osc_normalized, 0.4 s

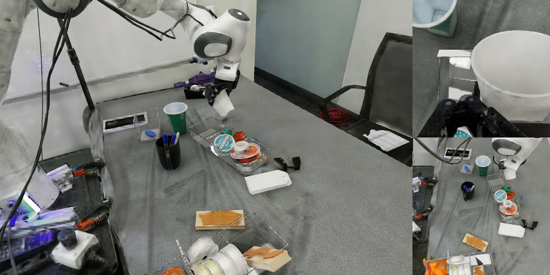R 683 79 157, -3 37 -93, 98 19 4, 74. Camera 246 -734 615, 34 75 -56, 89 -46 -7

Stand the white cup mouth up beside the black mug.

[-0.023, -0.292, 0.038, 0.181, 0.040, -0.003, 0.23]
